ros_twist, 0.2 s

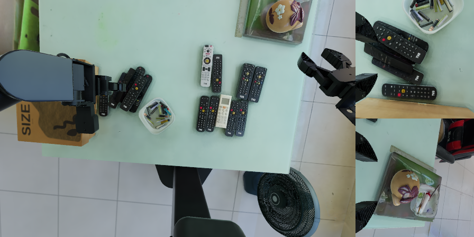R 501 -304 233, 68 18 -71, 26 -97 0, 65. L 337 346 167, 1 0 -100, -5 100 0, 54. Camera 330 112 788, -13 -2 -99, 10 -100 0

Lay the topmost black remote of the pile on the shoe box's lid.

right_twist: {linear: {x: 0.000, y: 0.000, z: 0.000}, angular: {x: 0.00, y: 0.00, z: 0.00}}
right_gripper: {position: 0.066}
left_twist: {linear: {x: -0.027, y: -0.083, z: -0.086}, angular: {x: 0.02, y: -0.01, z: -1.10}}
left_gripper: {position: 0.052}
